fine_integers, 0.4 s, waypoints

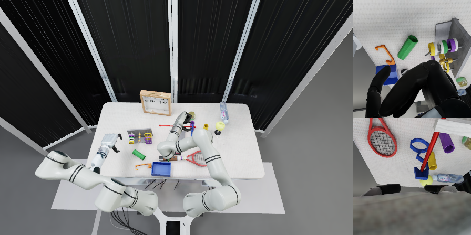R 455 -98 250, 5 -52 -86, 99 12 -2, 41, tips -18 93 115, -33 128 135, -29 87 77, -41 86 60, -60 81 54. L 354 346 163, 9 -50 -86, 99 -4 12, 73, tips 22 81 127, 42 141 142, 36 84 80, 49 85 63, 64 81 53. Camera -173 -37 1255, 56 2 -83, 3 -100 -1
45502,-9764,24987,17823,20253,-5152,4068,-1765,9315,11467,-3272,12752,13550,-2859,8703,7739,-4076,8581,5980,-5991,8096,5439,35385,34553,16259,19509,18149,-3983,7254,2193,8096,12671,4245,14056,14161,3556,8428,8045,4853,8538,6332,6413,8098,5324

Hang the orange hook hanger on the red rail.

44381,-10664,25988,19043,21680,-3444,4750,-1747,9358,11411,-3270,12672,13536,-2858,8703,7739,-4076,8581,5980,-5991,8096,5439,31732,31076,10685,18299,19253,-4476,6389,2131,8324,12492,4257,13709,14157,3556,8428,8044,4853,8538,6332,6412,8099,5321
